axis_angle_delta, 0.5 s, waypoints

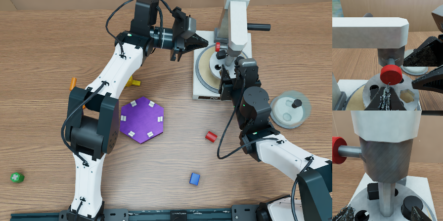R 411 -164 169, 97 8 -21, 9 -100 1, 50. L 463 -76 218, -7 -98 -16, -100 7 -2, 0. Camera 26 45 903, 33 -1 -94, -3 -100 1

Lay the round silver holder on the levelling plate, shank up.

right position: 3.7 -0.2 -0.3; rotation: 0.33 -0.91 -0.26 0.4; gripper: 5.0
left position: -0.3 -1.6 -0.2; rotation: 0.24 0.97 -0.07 1.3
